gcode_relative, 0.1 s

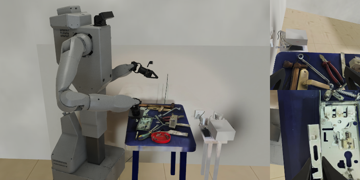R 419 -100 59, -12 58 -80, 99 14 -5, 16. L 453 254 278, 93 3 -36, 14 -95 29, 89. Camera 984 -1643 882, -33 88 -34, 94 35 0

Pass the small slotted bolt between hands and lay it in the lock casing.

T1 G91 G1 X4.6 Y7.1 Z1.4 A0.6 B0.1 C-0.1 S0.0
